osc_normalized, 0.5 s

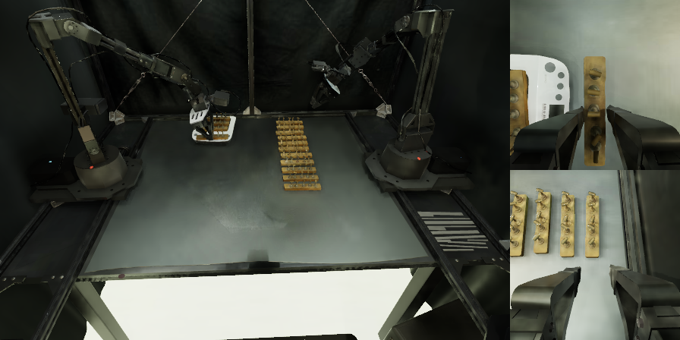R 363 -251 89, 2 64 -77, 100 -3 0, 27. L 165 150 69, 2 -35 -94, -100 4 -4, 22. Camera -696 24 588, 79 -3 -62, -4 -100 -1

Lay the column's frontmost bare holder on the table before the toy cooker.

[0.000, 0.000, 0.000, 0.000, 0.000, 0.000, 0.01, 0.021, 0.022, -0.091, -0.002, -0.010, 0.006, 1.00]
